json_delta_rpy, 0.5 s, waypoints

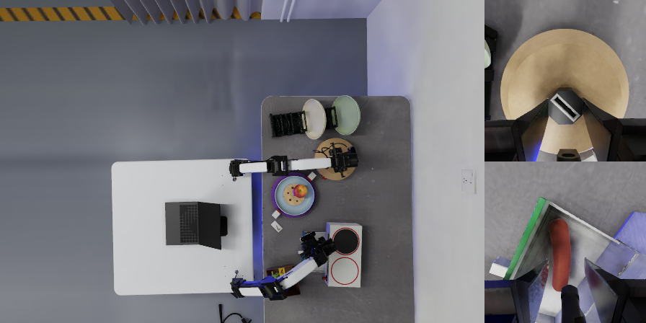R 390 -89 52, 7 3 -100, 89 45 8, 44. L 503 333 98, 23 7 -97, 27 -96 0, 40. Camera 63 333 2005, -1 0 -100, 100 -2 -1

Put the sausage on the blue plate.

{"right": {"position": {"x": -2.0, "y": 0.0, "z": -20.0}, "rotation": {"roll": -0.7, "pitch": 1.5, "yaw": 0.2}}, "left": {"position": {"x": -0.7, "y": 0.0, "z": 0.5}, "rotation": {"roll": -0.4, "pitch": -0.1, "yaw": 0.3}, "grip": 0.00}}
